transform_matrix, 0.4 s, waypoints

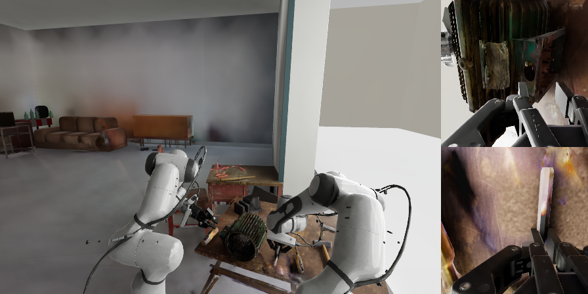R 593 -33 19, 3 10 -99, -3 99 10, 13. L 570 322 118, 9 -90 -42, 2 42 -91, 37. Camera -499 -203 840, 89 41 -22, 42 -91 0
right matrix: -0.999 -0.031 0.030 0.593 -0.028 0.995 0.100 -0.033 -0.033 0.099 -0.995 0.019; gripper: 0.013
left matrix: -0.995 0.019 0.094 0.570 -0.078 0.422 -0.903 0.322 -0.057 -0.907 -0.418 0.118; gripper: 0.037

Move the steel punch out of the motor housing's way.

right matrix: -0.999 -0.037 0.023 0.589 -0.035 0.995 0.098 -0.085 -0.027 0.097 -0.995 0.096; gripper: 0.000
left matrix: -0.995 0.021 0.096 0.570 -0.078 0.423 -0.903 0.322 -0.059 -0.906 -0.420 0.118; gripper: 0.038
